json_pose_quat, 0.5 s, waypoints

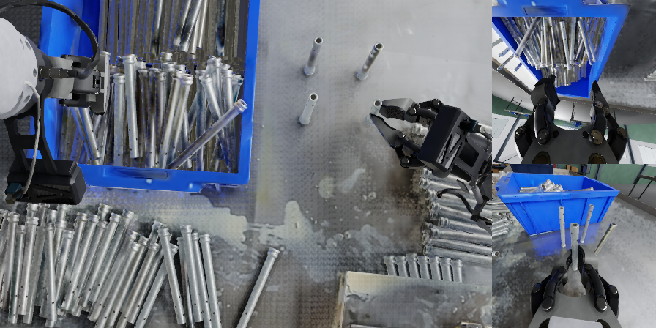R 468 -154 84, 40 90 -17, 92 -38 10, 10. L 435 200 225, 22 -13 -97, -3 99 -14, 60. Camera 248 -5 968, 16 1 -99, 9 -100 0
{"right": {"position": [0.468, -0.154, 0.084], "rotation": [0.325, -0.619, -0.450, -0.555], "gripper": 0.010}, "left": {"position": [0.435, 0.200, 0.225], "rotation": [0.107, -0.021, 0.992, -0.068], "gripper": 0.060}}

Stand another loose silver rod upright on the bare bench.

{"right": {"position": [0.467, -0.150, 0.079], "rotation": [0.340, -0.644, -0.385, -0.567], "gripper": 0.000}, "left": {"position": [0.435, 0.200, 0.226]}}
